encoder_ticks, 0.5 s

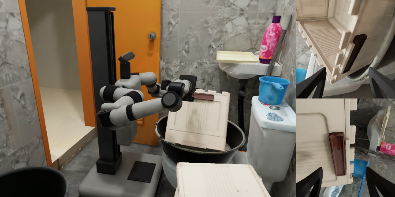R joints 0 88 38 -106 56 -67 -80, 418 -246 864, 24 87 -44, 7 44 90, 63. L joints -3 57 6 -89 41 -84 -86, 449 260 632, 19 -96 -19, -26 14 -96, 61. Torso joints 214. Base. Camera 447 -1255 1189, -21 92 -34, 98 22 0
2050,3053,2485,842,2685,1280,1133,63,2011,2693,2118,1041,2518,1096,1072,61,214,0,0,2048

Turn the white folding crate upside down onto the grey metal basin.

2049,3088,2482,851,2689,1268,1122,63,2004,2666,2139,1039,2460,1091,1080,62,214,0,0,2048
